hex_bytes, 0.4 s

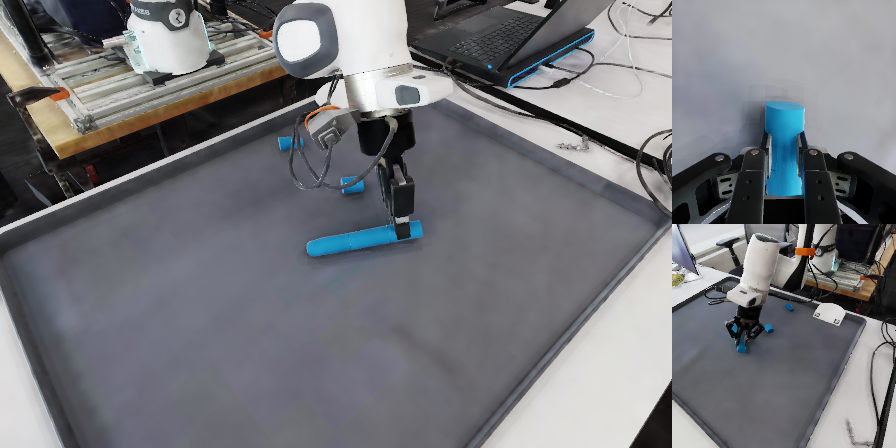R 95 448 432, 19 88 -43, 8 -45 -89, 21. Camera 478, 1 71 70, 100 -1 0

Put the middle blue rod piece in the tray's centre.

7F181A7FF7C5988B0CFF5
